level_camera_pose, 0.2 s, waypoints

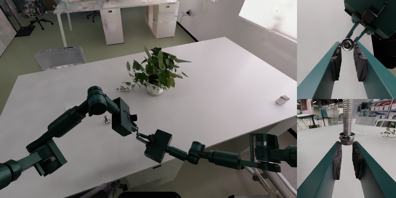R -53 731 366, -87 15 47, 48 0 88, 16. L -75 634 368, 39 92 6, 17 -1 -99, 19. Base. Camera 853, 0 75 66, 100 0 0
R487683342413515547548500588016 L481659342539592506517499401019 B500500500

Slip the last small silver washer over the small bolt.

R486682341413515547547500588000 L481660342538592506517499402014
